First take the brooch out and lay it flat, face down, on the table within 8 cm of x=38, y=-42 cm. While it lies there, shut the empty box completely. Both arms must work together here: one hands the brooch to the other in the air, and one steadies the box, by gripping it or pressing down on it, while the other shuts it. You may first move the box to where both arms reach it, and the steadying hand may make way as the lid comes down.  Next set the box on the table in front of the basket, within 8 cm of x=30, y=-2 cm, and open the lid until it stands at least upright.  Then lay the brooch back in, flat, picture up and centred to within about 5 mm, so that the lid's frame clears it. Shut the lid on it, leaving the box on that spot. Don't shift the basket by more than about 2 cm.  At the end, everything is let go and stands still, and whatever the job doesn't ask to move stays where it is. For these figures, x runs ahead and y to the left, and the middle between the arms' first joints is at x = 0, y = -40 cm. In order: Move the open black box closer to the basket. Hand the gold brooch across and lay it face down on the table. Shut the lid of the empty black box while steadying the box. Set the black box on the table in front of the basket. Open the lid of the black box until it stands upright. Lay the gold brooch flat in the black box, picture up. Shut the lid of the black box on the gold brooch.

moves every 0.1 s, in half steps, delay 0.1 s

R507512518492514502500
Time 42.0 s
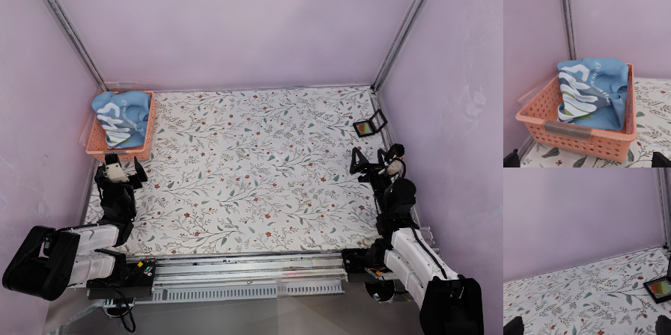C561 R590695375484499599594532515095 L396709373470508595595506530095

R512526537482528503500
R517534553476540505500
R527518561478548507500
R539498564484556507500
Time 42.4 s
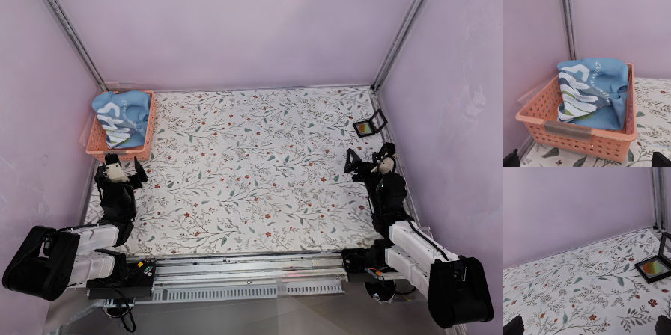C561 R589705379492513599595532503095 L396709373470508595595506530095

R541496562486558507500
R539498560486560507500
R539510558482560507500
R537516556480560507500
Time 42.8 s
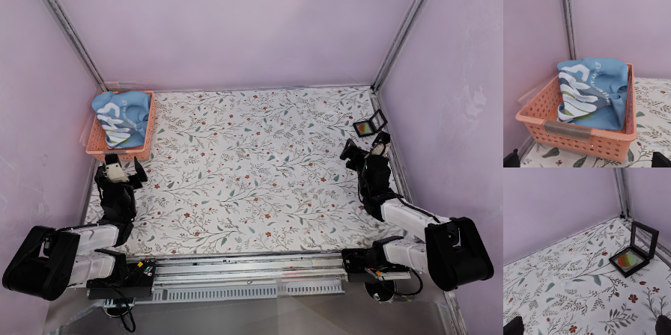C561 R592709389515526595592531477095 L396709373470508595595506530095

R537518552480558507500
R535522550478558507500
R534526548476558507500
R532530546476558505500
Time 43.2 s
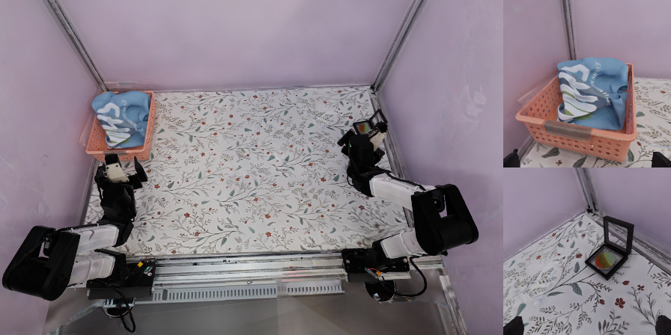C561 R596713399537538585582529451095 L396709373470508595595506530095

R530534542474556505500
R532540538472556503500
R532540536470556502500
R538540536470556500500
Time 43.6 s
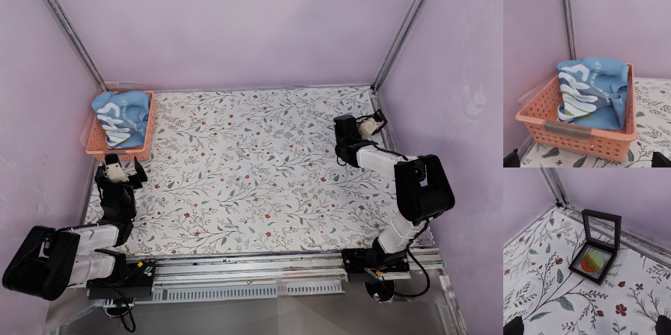C561 R598719409553550568567524430095 L396709373470508595595506530095

R540540532468558500500
R547538526468556498500
R545532516468550496500
R540526502470542492500
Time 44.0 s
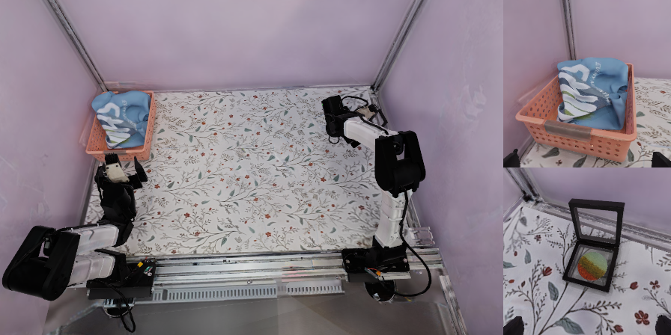C561 R599727421564561547548516414095 L396709373470508595595506530095

R533510486476530491500
R529502484480526491500
R529496485485522489500
R526494499486522491500
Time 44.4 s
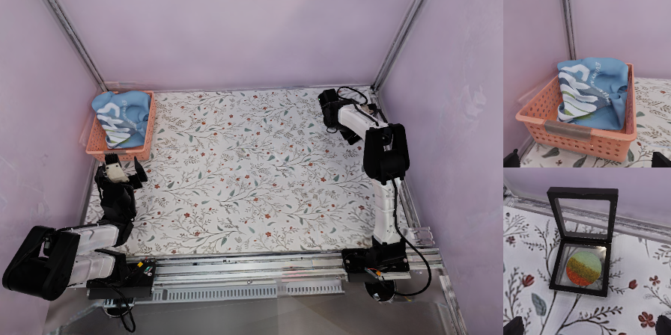C561 R601731423569566532536508407095 L396709373470508595595506530095

R526498497486520491500
R526500493486518491500
R524498491486516491500
R522496493486514491500
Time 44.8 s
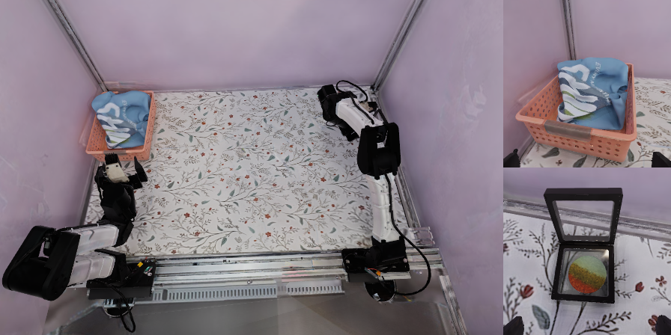C561 R603733426571567524528505404095 L396709373470508595595506530095

R520494495486514491500
R519494487488510491500
R517492481488508491500
R515488477490506491500
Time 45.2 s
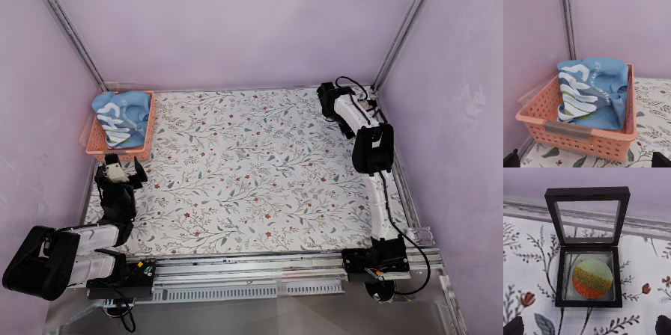C561 R604734428572567519524502403095 L396709373470508595595506530095

R515486483492504492500
R513486487494504492500
R513486491496502492500
R512488493496502494500
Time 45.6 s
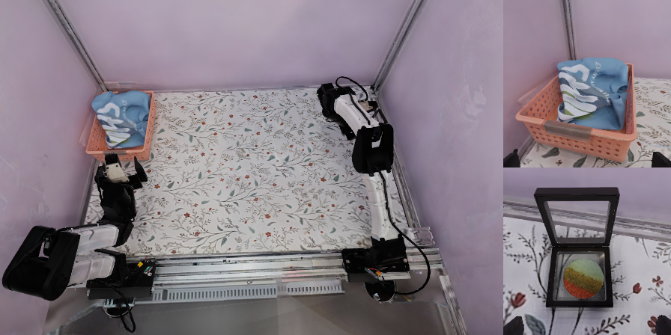C561 R604734427572567517523500403095 L396709373470508595595506530095

R512490495498502494500
R510492497
R506494500
hold
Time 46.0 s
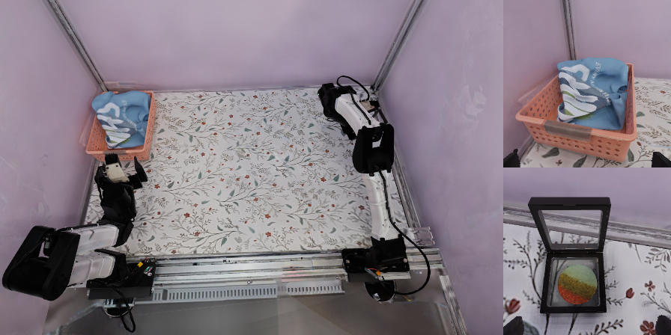C561 R606733426574566515522498402095 L396709373470508595595506530095

hold
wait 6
R511518513
R523532523
R523532523
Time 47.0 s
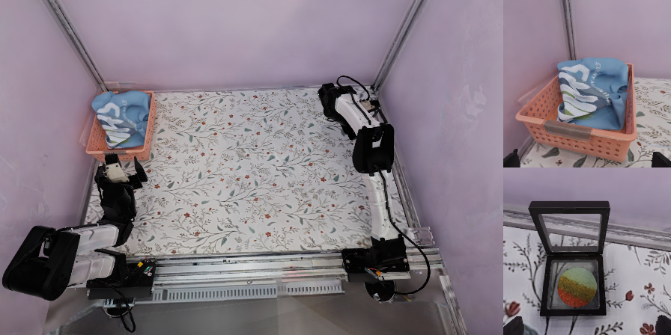C561 R606733426574565515521498402095 L396709373470508595595506530095

R527534525
R525526523
R521520527500498500500
R517516525
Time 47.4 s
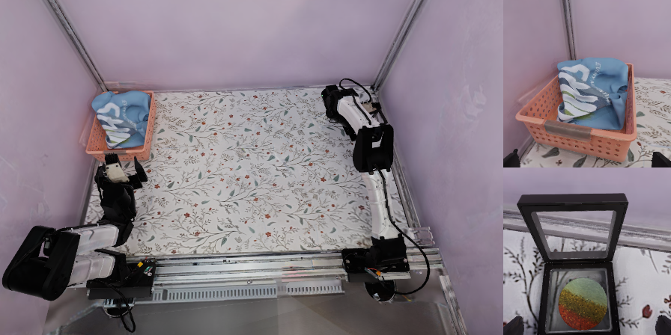C561 R610739429575565514520498402095 L396709373470508595595506530095

R513518519
R512518505
R510512501
R508514502
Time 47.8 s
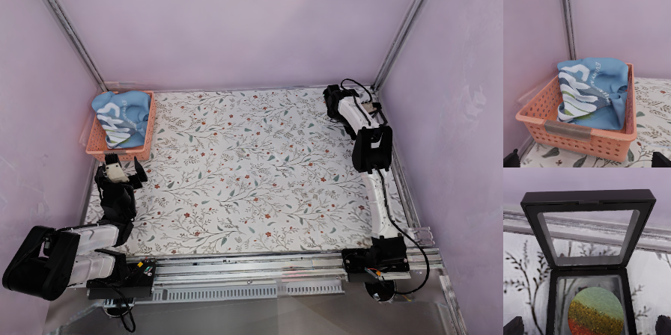C561 R612741432575565514519499402095 L396709373470508595595506530095

R510518499
R510520497
R510522497
R508516496
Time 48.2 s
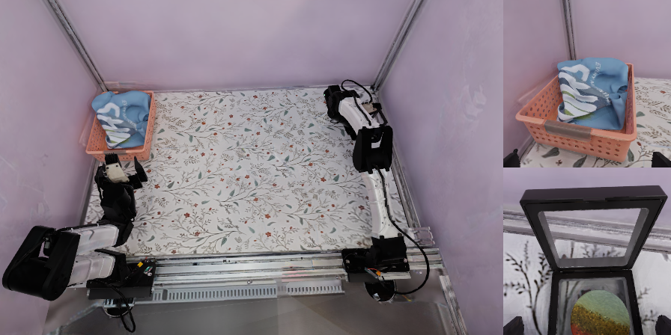C561 R613743432575565515520500402095 L396709373470508595595506530095

R506512496
R504512494
R504512494494498500500
R504510494494498500500
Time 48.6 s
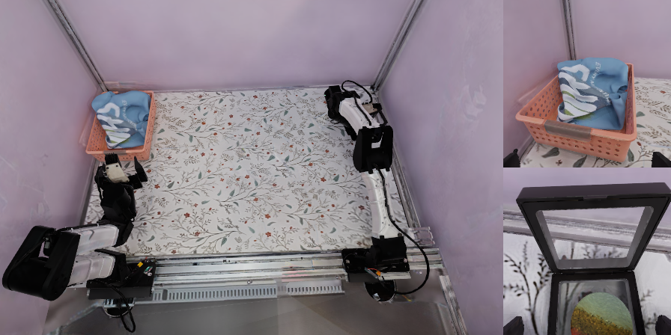C561 R613743432574565515520501402095 L396709373470508595595506530095

R504510494
R504510494
R504508496
hold
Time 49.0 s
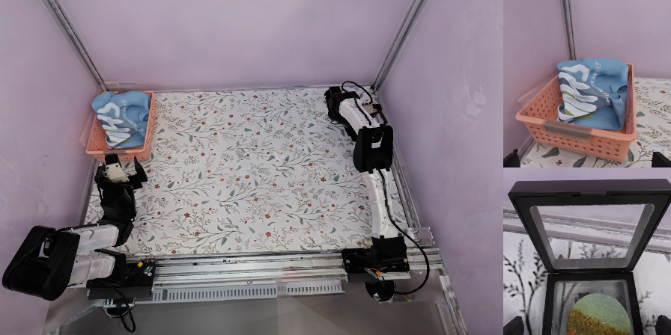C561 R613744432575565514520498402095 L396709373470508595595506530095

hold
hold
hold
R498500500500500500495
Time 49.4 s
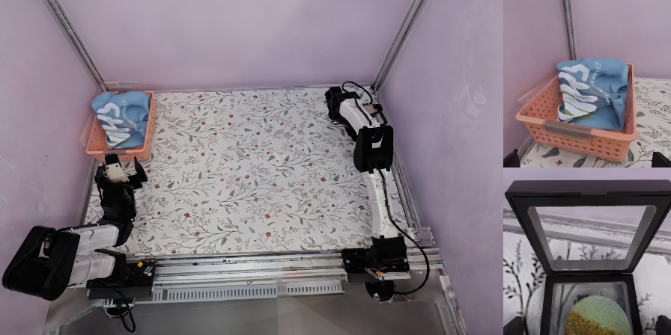C561 R614745432575565514520498402095 L396709373470508595595506530095

R498500500500500500495
R498500500500500500492
R498500500500500500492
R498500500500500500492
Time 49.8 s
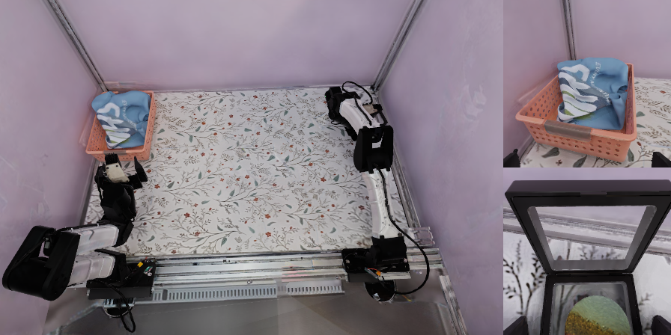C561 R614745432575565514520498402087 L396709373470508595595506530095

R498500500500500500492
R498500500500500500492
R500500500500500500492
R500500498500500500492
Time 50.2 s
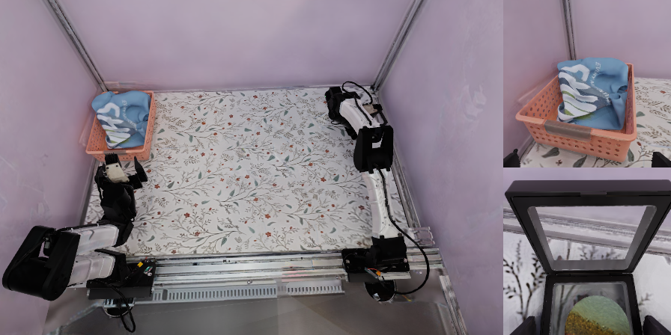C561 R614745432575565514520498402076 L396709373470508595595506530095

R500500500500500500492
R500500498500500500492
R500500500500500500492
R500500500500500500495
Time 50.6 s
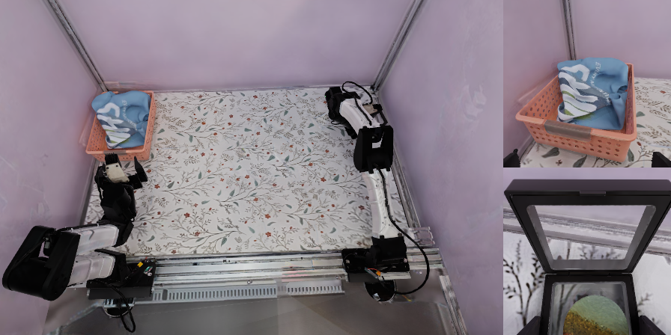C561 R614745432575565514520498402069 L396709373470508595595506530095

R500500500500500500495
R500454492500500500506
R501406486
R480396471
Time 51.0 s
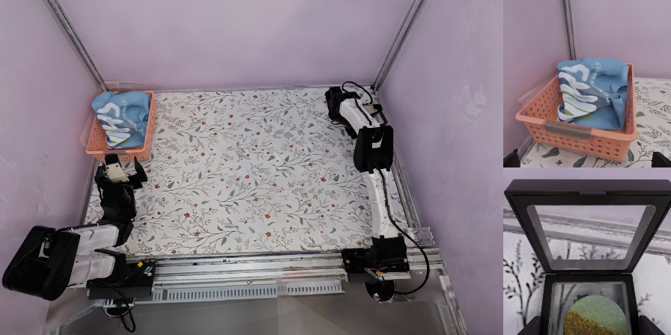C561 R614745431575565514520497402069 L396709373470508595595506530095

R460386462
R440376457510500503500
R423378448512500503500
R429386440510500503500
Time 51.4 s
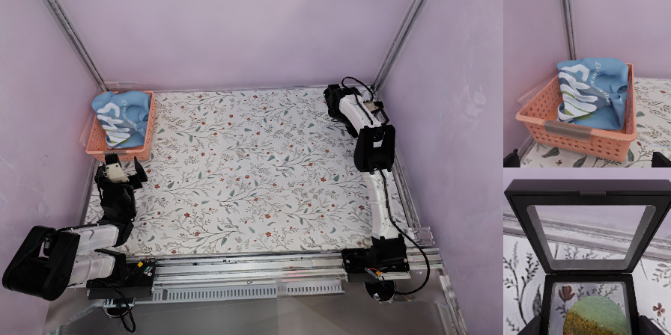C561 R610735426575565512521494402069 L396709373470508595595506530095

R445392439508500502500
R461396438508502502500
R469394438508502502500
R453426443508492502500
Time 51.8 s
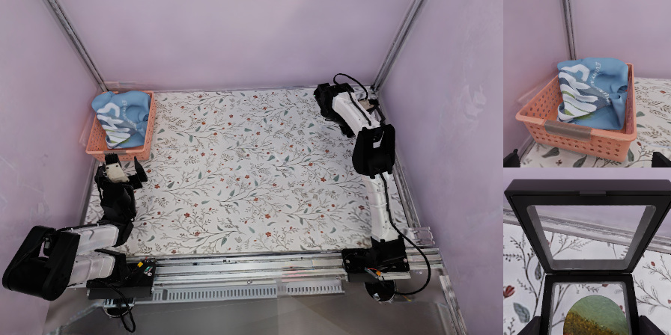C561 R601724419575565514523494403069 L396709373470508595595506530095

R435460444506482502500
R434482456506478502500
R425492470512474507500
R423492476516472507500
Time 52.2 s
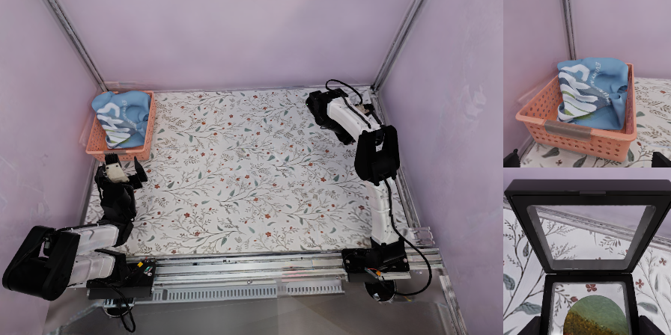C561 R594722409575564518530491405069 L396709373470508595595506530095

R431486476514474509500
R421480476516470509500
R417480476516468509500
R427482474512472509500
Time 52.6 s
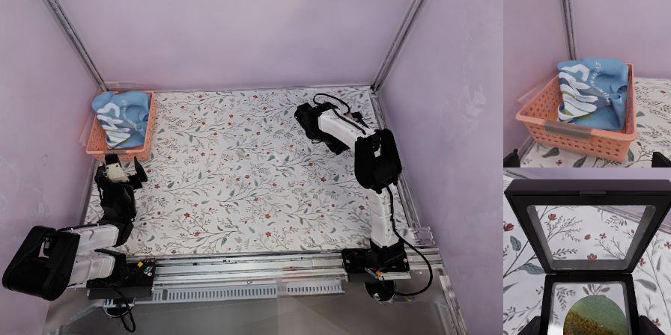C561 R584725403571564528543492410069 L396709373470508595595506530095

R421482472512470509500
R419482470512470509500
R428482468510472509500
R422480466510470509500
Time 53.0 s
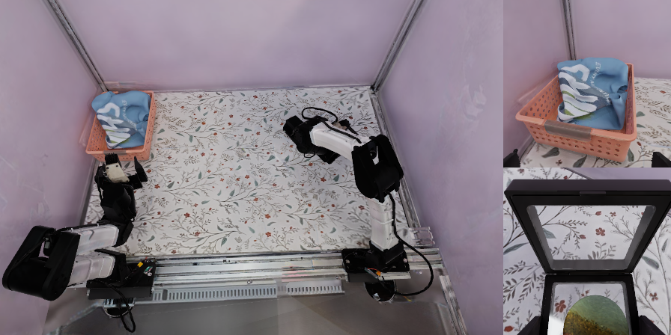C561 R574727397566564539556493417069 L396709373470508595595506530095

R420480466510468509500
R428482466508472508500
R422488466508470508500
R420496468507470510500
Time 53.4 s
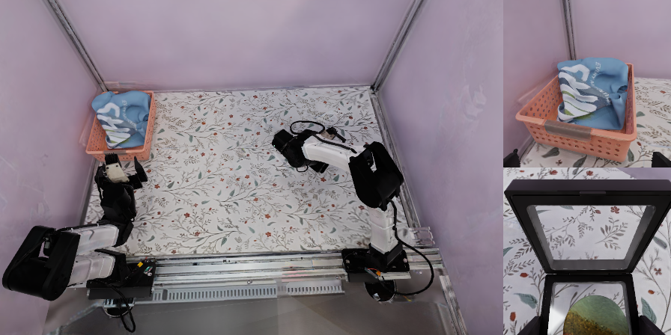C561 R564728390559564549568493427069 L396709373470508595595506530095

R427500470506472508500
R424498466506480508500
R420494462505488510500
R440490469505494510500
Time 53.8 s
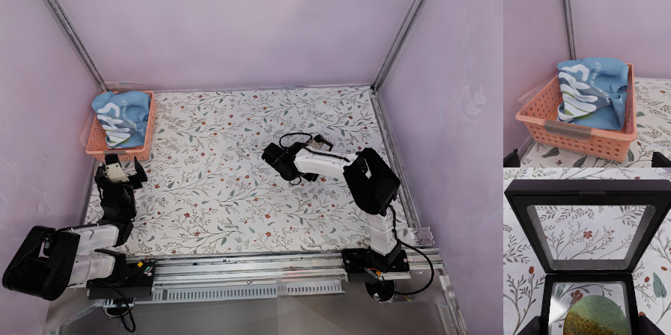C561 R554731384552564556577494436069 L396709373470508595595506530095

R438500465504498508500
R440510461502504506500
R430518454502504506500
R429520448502504506500
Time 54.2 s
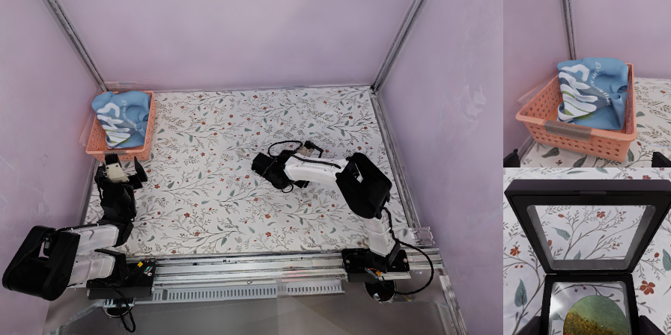C561 R545732379549564559579496439069 L396709373470508595595506530095

R450510457500504506500
R473516475500506506500
R491522487500508506500
R494528494500506506500
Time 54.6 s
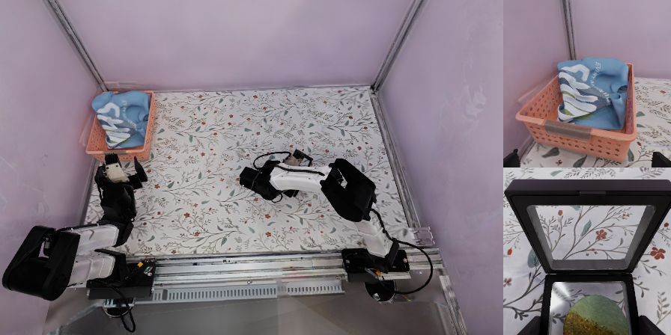C561 R538736374549563560579497439069 L396709373470508595595506530095

R494526494498504504500
R492526496500504506500
R494524494498502506500
R494526494
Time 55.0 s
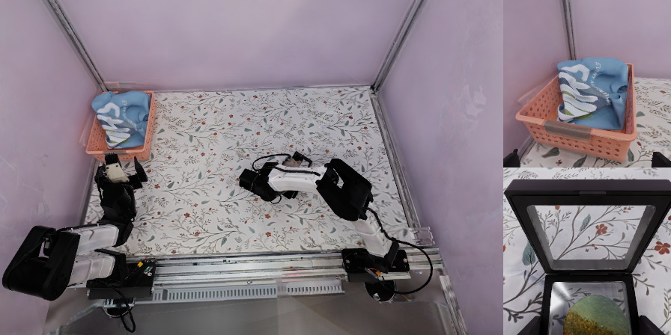C561 R537740374549563560578497438069 L396709373470508595595506530095

R496526492
R494526494
R496524494
R496522494
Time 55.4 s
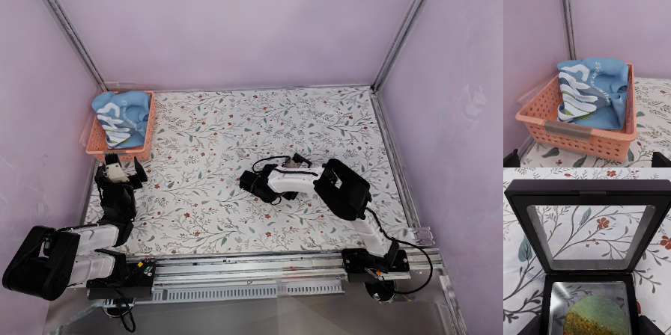C561 R537742374549564560578498438069 L396709373470508595595506530095

R496516492
R496512492
R496510492
R498508492
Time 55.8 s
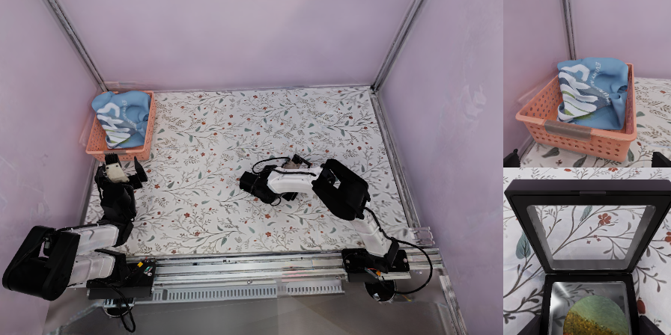C561 R537744374549564560578498438069 L396709373470508595595506530095

R498508492
R498508492
R498506492
R498504494
R498502496
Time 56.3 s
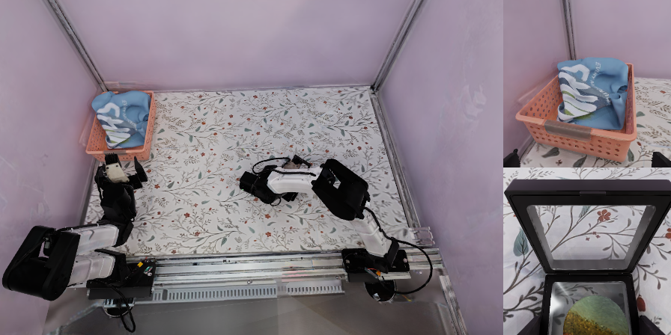C561 R537745374548565559578498438069 L396709373470508595595506530095

R498502496
R498502496
R498502496
R498502496
R498502496
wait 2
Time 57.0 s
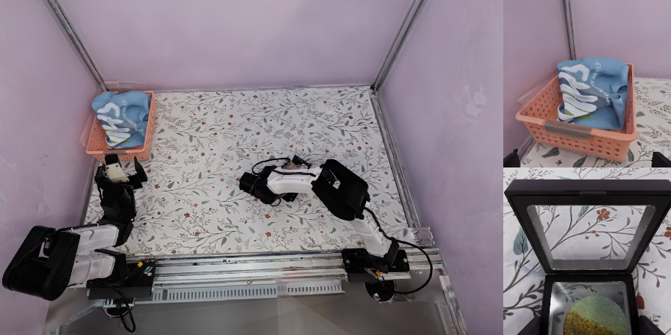C561 R537745373548565559578498438069 L396709373470508595595506530095

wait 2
R500502500500502500520
R500502500500502500520
R500500502500500498515
R500494504
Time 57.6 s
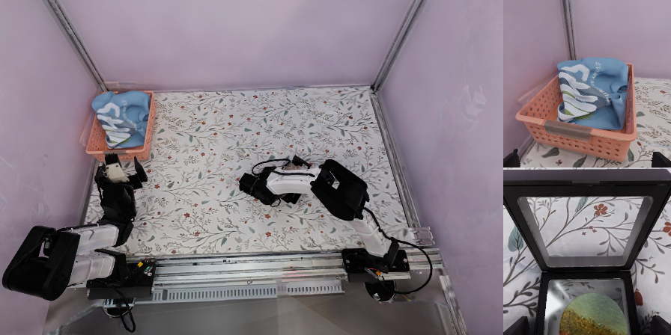C561 R537745372549565558577498437087 L396709373470508595595506530095

R500494506
R498494506
R488466491
R479436477
R480394463
R488364453
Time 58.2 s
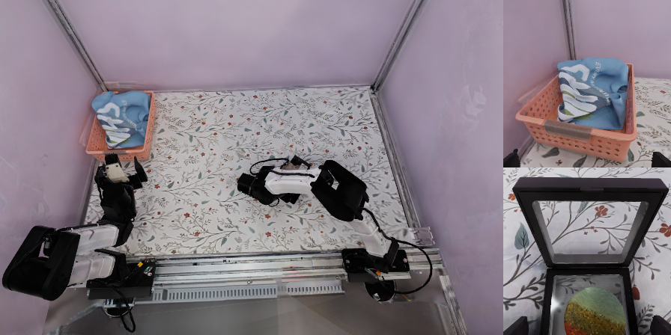C561 R535742371549565558578497438088 L396709373470508595595506530095

R504378464489496509496
R511396481479492517500
R514430497471486522492
R516458505463480522494
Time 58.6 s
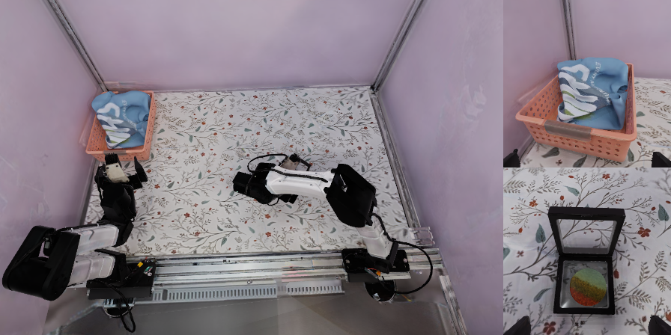C561 R532728366544570556580497440084 L396709373470508595595506530095

R518480509459478520492
R509486511459474522495
R499484512461472526492
R495480510460472528494
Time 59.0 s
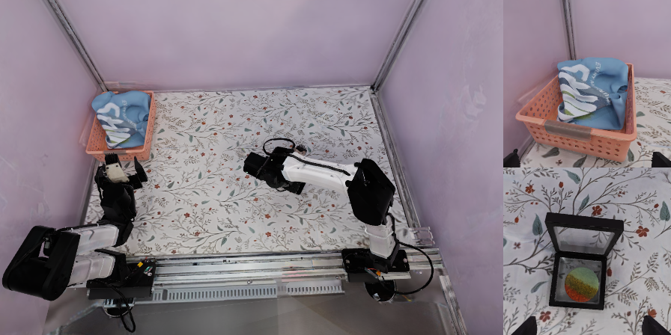C561 R535726367534584543585492447075 L396709373470508595595506530095

R495474510460472530492
R493468512462472532495
R491454512464470534492
R491442512464470534494
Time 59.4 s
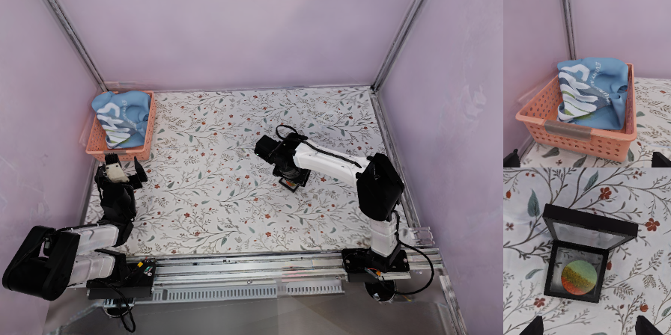C561 R537726369522594525590491457065 L396709373470508595595506530095

R492446504477476527500
R492456500487482519500
R494470492495488512500
R494472494499492510500
